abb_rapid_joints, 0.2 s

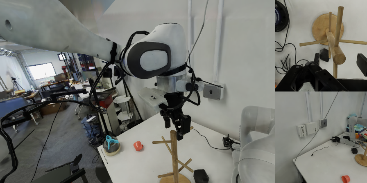R joints -36 12 19 -107 -3 118 -1, 575 -192 351, 0 0 -100, 26 97 0, 68. Camera 317 -420 641, 48 81 -32, 82 -55 -15
MoveAbsJ [-35.9,12.0,18.5,-107.3,-3.5,117.8,-1.2], vmax, fine, tool0;
g_MoveTo 67.8;

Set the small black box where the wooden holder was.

MoveAbsJ [-34.4,12.5,19.2,-101.7,-3.8,114.2,6.7], vmax, fine, tool0;
g_MoveTo 68.4;
